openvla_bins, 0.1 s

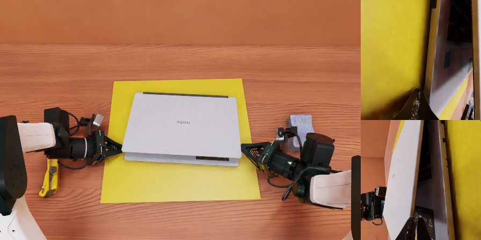R 177 78 749, -74 -31 59, 37 54 75, 0. L -171 84 795, 83 7 55, 52 -46 -72, 0. Camera 753, -1 -47 -88

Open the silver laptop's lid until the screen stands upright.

127 125 127 131 129 136 0 128 128 128 128 128 128 0
